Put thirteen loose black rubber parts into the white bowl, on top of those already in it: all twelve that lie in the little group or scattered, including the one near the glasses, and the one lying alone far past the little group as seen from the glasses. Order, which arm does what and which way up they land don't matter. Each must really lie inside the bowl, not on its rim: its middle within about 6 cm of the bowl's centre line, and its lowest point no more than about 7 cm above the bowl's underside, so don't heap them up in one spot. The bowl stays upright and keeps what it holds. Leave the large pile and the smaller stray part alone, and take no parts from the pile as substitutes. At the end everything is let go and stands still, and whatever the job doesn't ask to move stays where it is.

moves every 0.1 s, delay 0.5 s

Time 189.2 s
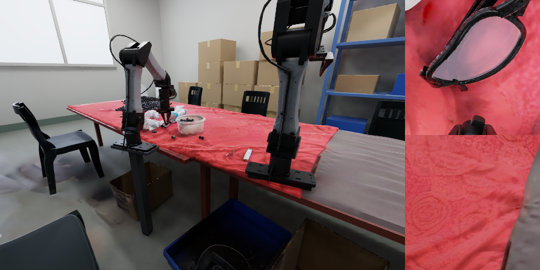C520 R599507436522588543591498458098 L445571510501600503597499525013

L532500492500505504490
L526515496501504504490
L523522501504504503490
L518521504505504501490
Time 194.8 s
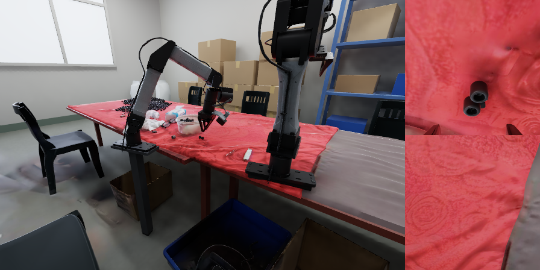C520 R599507436522588543591498458098 L501574466481598510460502408037

L498500497
L498500497
L498500497
L498500498
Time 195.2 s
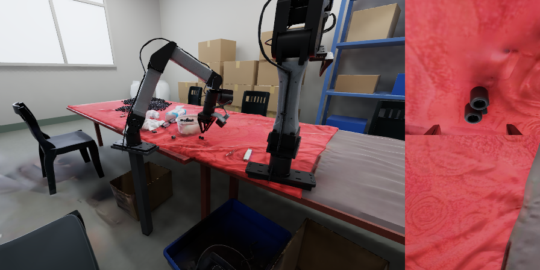C520 R599507436522588543591498458098 L501575466481598510456501410037

L498500498
L499500498
L499500498
hold
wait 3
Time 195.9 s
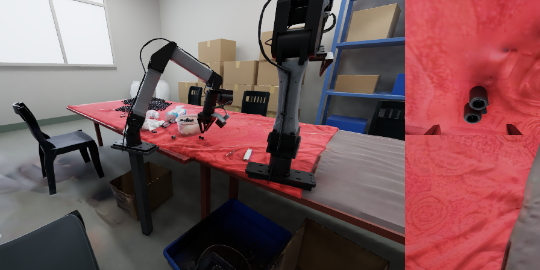C520 R599507436522588543591498458098 L500575466481598510455500411037

hold
L498506502
L496512503
L495517504
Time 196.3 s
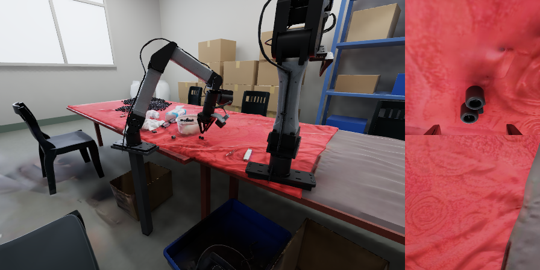C520 R599507436522588543591498458098 L500575465480598509455499411037

L498515505
L501513505
L502512506501499497500
L502512506
L502512506
L502512507
L501509506
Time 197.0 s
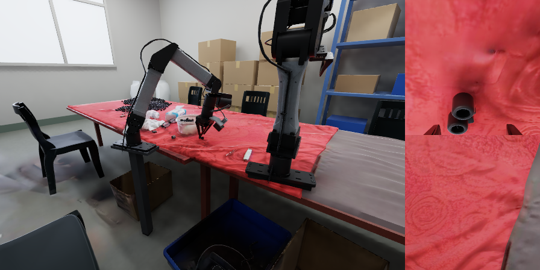C520 R599507436522588543591498458098 L498579465478597509455498411037

L501506506501499498490
L502504506501499498490
L502503505501499499494
L501502505
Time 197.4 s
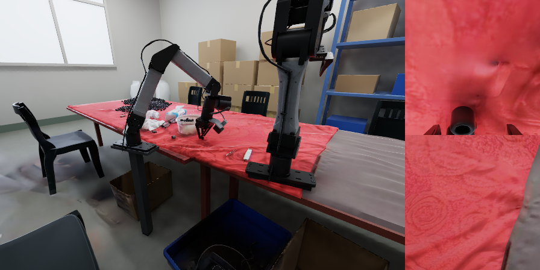C520 R599507436522588543591498458098 L498582465479597509455498411037

L501502505
L501501505
L501502504501500499472
L501502502501500499472
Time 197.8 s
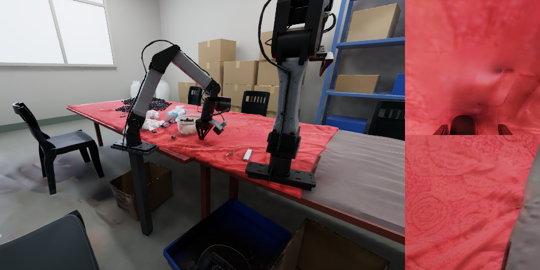C520 R599507436522588543591498458098 L498583465479597509455498411028

L500502501501501500488
L499501501500500500488
L499501500500500500488
hold
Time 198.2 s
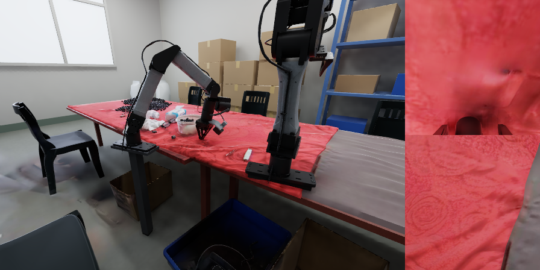C520 R599507436522588543591498458098 L498584466480598509456499410013

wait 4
L500490500
L500479500
L500456503500497499490
L501434505500495498490
L499420515500493496490
L491415522500492496490
L479434527498492498490
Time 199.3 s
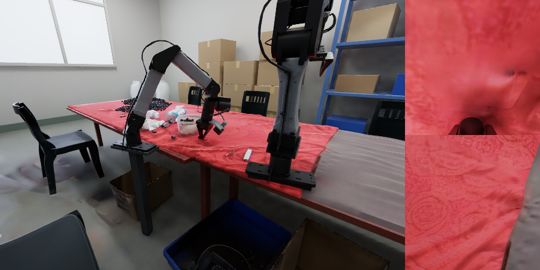C520 R599507436522588543591498458098 L498584466480598509456499410013

L472454528497494501490
L470467528497496501490
L481475516
L485480519499500498490
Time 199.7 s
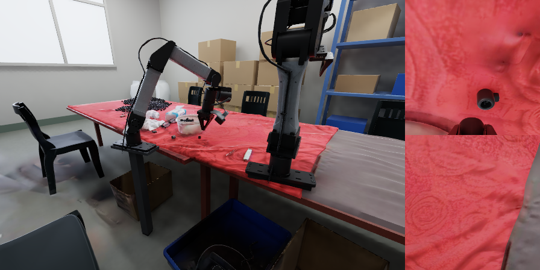C520 R599507436522588543591498458098 L500566472484598509461502408013

L486484523500500496490
L483487531500499495490
L487487526501498495490
L490494525501499495490
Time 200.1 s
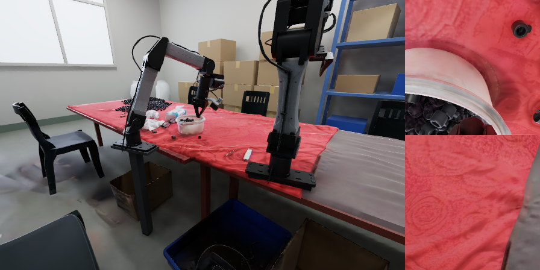C520 R599507436522588543591498458098 L491558483481598505469499405013

L492501524501499495490
L491507526501499495490
L490517524500498496490
L493524520500498496490
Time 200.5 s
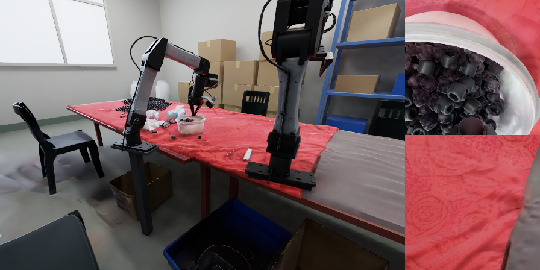C520 R599507436522588543591498458098 L485558492481598503473497404013

L500524511499500497490
L505520506500501497490
L508509503500502497514
L507502501500501497510
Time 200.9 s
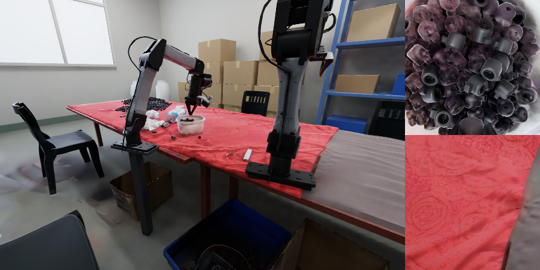C520 R599507436522588543591498458098 L480561500483599503476499403013

L507501501500501497507
L505500499
L504499498
L503499497
